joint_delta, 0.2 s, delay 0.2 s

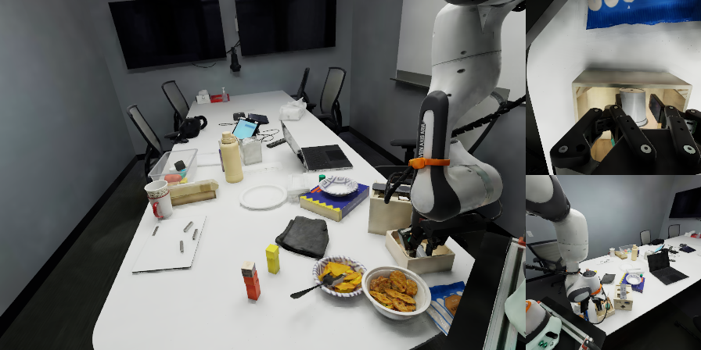R joints -28 28 -2 -166 0 195 11, 256 -153 41, 0 -1 -100, 68 73 -1, 44. Camera 109 562 630, 66 -62 -43, -72 -69 -10

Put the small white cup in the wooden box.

R506364489452496402493501
